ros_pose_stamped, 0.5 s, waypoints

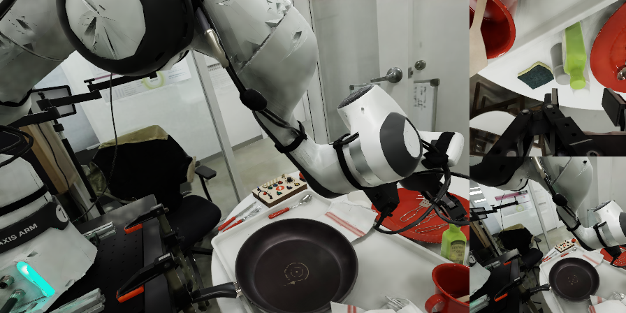R 757 -235 148, 41 -23 -88, 52 85 2, 51. Camera 259 -473 548, 28 90 -34, 89 -38 -27
pose: {position: {x: 0.7570, y: -0.2346, z: 0.1483}, orientation: {x: 0.265, y: 0.933, z: -0.058, w: 0.239}}
gripper: {position: 0.0506}

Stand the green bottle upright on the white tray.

pose: {position: {x: 0.7705, y: -0.2397, z: 0.1106}, orientation: {x: 0.255, y: 0.937, z: -0.064, w: 0.231}}
gripper: {position: 0.0509}
